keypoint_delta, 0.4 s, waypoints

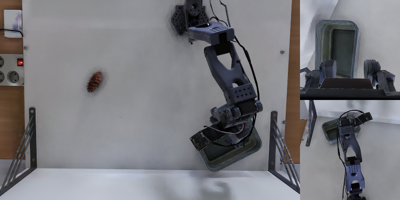R 201 630 -124, 7 91 -40, -51 38 78, 49. Camera 728, 1 100 -7, 100 -1 0

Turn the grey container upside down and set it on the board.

R505510498496504507507499501
